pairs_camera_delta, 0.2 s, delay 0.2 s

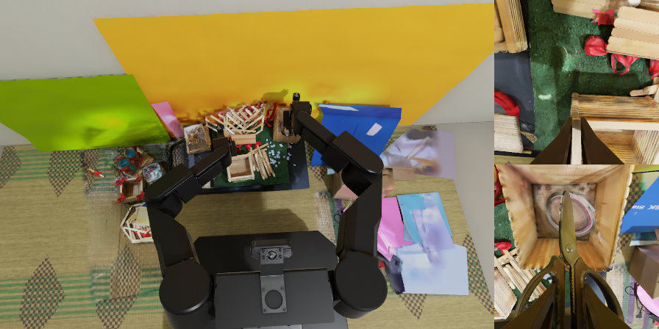R 191 -154 1173, 1 25 97, 100 3 -2, 26. L -94 -43 1239, 1 17 99, 98 -18 2, 8. Camera 1240, 0 -35 -94

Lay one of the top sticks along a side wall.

R: position x=-2 y=+5 z=+25 rotation rx=-2.2 ry=-0.2 rz=-0.1 grip=-11 | L: position x=+3 y=+6 z=+3 rotation rx=-0.4 ry=+0.3 rz=-0.1 grip=-1
